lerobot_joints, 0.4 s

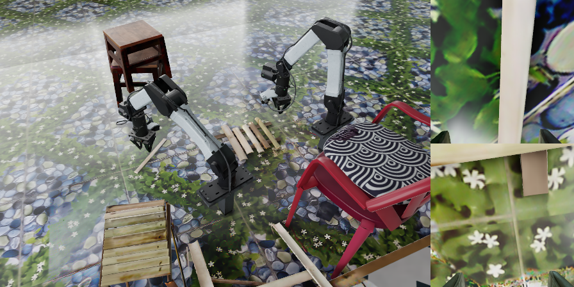R joints 17 102 46 -34 0 -51, 247 -214 124, -1 -1 -100, 93 -37 -1, 45. L joints 15 148 108 -50 -1 74, 449 412 60, -3 2 -100, -86 -51 1, 46. Camera -552 726 1049, 59 -41 -70, -58 -81 -1
{"right_j1.pos": 17.2, "right_j2.pos": 101.9, "right_j3.pos": 45.8, "right_j4.pos": -34.5, "right_j5.pos": 0.3, "right_j6.pos": -51.0, "right_grip.pos": 46, "left_j1.pos": 14.8, "left_j2.pos": 148.4, "left_j3.pos": 107.7, "left_j4.pos": -50.4, "left_j5.pos": -1.4, "left_j6.pos": 74.1, "left_grip.pos": 47}

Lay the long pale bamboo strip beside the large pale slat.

{"right_j1.pos": 17.2, "right_j2.pos": 101.9, "right_j3.pos": 45.8, "right_j4.pos": -34.5, "right_j5.pos": 0.3, "right_j6.pos": -51.0, "right_grip.pos": 47, "left_j1.pos": 14.2, "left_j2.pos": 148.2, "left_j3.pos": 107.4, "left_j4.pos": -50.7, "left_j5.pos": -0.4, "left_j6.pos": 75.3, "left_grip.pos": 47}
